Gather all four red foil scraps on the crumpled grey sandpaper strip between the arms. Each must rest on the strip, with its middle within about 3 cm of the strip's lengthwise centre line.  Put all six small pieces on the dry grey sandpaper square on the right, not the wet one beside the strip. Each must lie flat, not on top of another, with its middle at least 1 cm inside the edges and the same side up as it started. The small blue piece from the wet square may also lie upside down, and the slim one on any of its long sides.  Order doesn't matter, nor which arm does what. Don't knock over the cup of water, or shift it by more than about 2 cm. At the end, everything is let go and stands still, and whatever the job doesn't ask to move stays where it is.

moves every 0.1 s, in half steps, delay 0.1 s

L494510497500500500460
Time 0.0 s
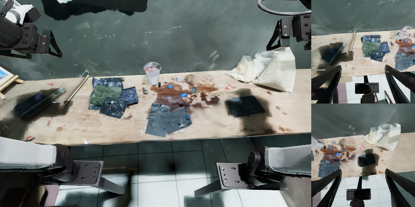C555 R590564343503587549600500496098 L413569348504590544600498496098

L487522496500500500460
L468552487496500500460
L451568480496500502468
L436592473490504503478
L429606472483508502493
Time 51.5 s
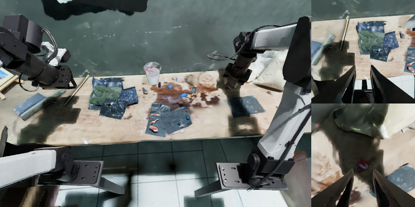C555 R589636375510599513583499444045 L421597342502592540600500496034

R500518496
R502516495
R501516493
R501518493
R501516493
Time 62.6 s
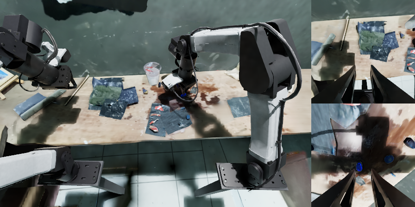C555 R527633365497600501449498586037 L421597342502592540600500496034

R525508496496502493500
R525506496498502492500
R522506495496502493500
R517506493496502493500
R511504490495500496500
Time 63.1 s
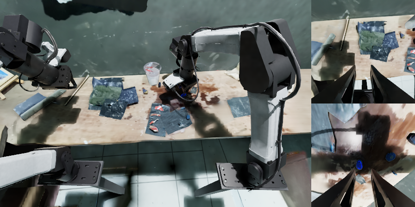C555 R529634366499600501449498586037 L421597342502592540600500496034

R508504489
R506504490
R504504491
R503502494
hold
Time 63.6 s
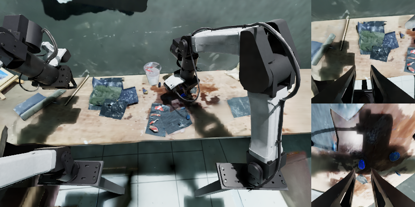C555 R530634365501600499449501586037 L421597342502592540600500496034

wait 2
R500506500500502500500
R501512497
R502518499501506502500
R499520503503506501500
R495512512506506503500
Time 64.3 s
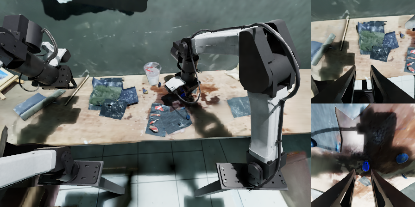C555 R532637362503600496449505586037 L421597342502592540600500496034

R491504518509506504500
R490502519509506504500
R490500519509506504500
R490500519507506505500
R491500518507504505500
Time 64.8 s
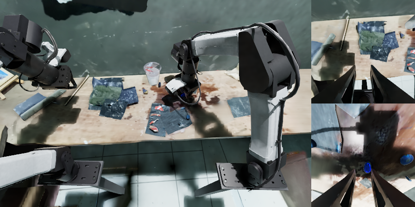C555 R532637362502600496450504586037 L421597342502592540600500496034

R492500515506504503500
R492500511505502502500
R494506505
R496512502
R498518501
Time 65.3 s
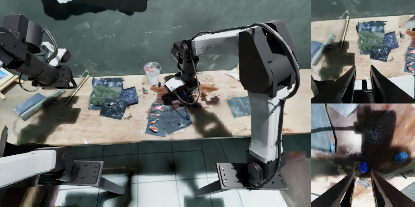C555 R531638365500600500452500588037 L421597342502592540600500496034

R499520498
R498518496
R500512496
R500508496
R498504496
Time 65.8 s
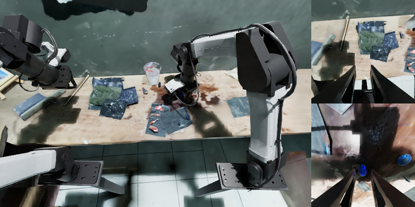C555 R531640365500600500452500588037 L421597342502592540600500496034

R498502496
R500502496
R500502496
R500502496
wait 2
R502502499498500501475
R502502499498500501475
R500500500498500501487
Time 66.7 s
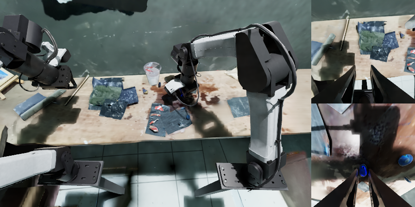C555 R531640364501600500452500588019 L421597342502592540600500496034

R499500498498498501494
R499500498498498501494
R499500498498500501494
R499500498498500501504
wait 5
R499488498
R499478498
R515452494500508500500
R534428491500516500500
R578418484503546501500
